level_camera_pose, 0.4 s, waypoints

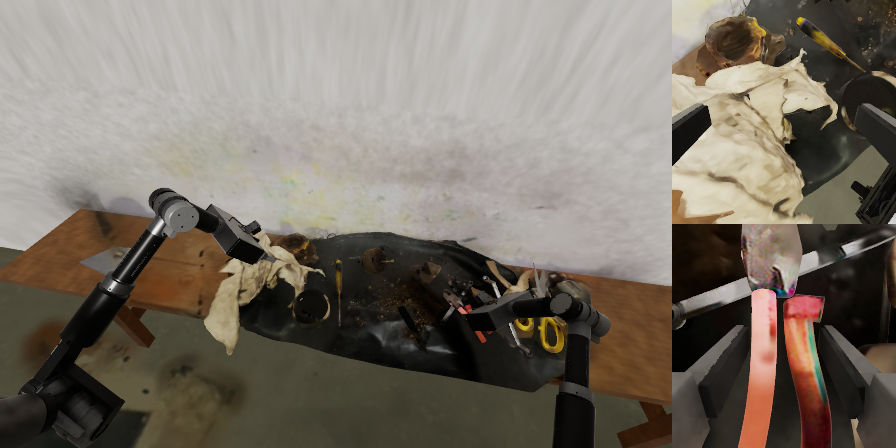R 400 772 449, -21 87 44, 90 0 43, 38. L -193 582 526, 42 84 35, 64 0 -77, 82. Base. Camera 804, 0 68 73, 100 0 0
R600693362479587544590500543038 L452645382542584535564500423082 B500500500

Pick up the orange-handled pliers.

R598683356479587545591500542029
